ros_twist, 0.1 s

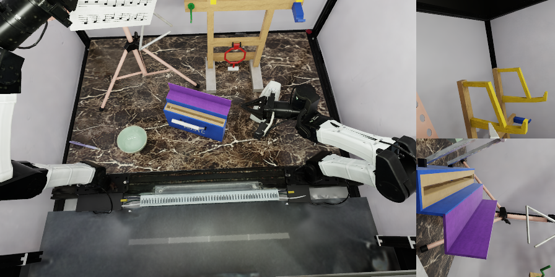R 203 -139 204, 23 97 -12, -1 12 99, 1. L 243 202 637, 53 -80 29, -80 -58 -15, 5. Camera -189 -3 878, 38 -1 -92, -4 -100 -1

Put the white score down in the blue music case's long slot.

right_twist: {linear: {x: 0.015, y: 0.018, z: 0.114}, angular: {x: 0.11, y: 0.13, z: 0.08}}
right_gripper: {position: 0.015}
left_twist: {linear: {x: -0.049, y: -0.066, z: -0.057}, angular: {x: 0.31, y: -0.18, z: -0.22}}
left_gripper: {position: 0.000}
